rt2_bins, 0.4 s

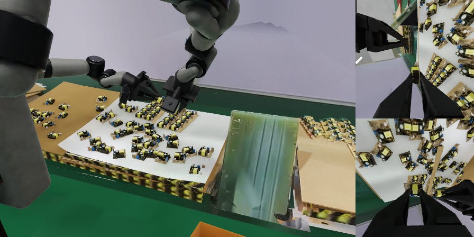R 405 -255 128, 26 26 -93, 2 96 28, 23. L 463 -166 127, 4 -91 -42, -2 42 -91, 16. Camera -343 -499 522, 83 27 -48, 31 -95 0

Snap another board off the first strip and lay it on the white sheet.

0 130 100 102 103 128 121 255 128 128 128 128 128 128 255
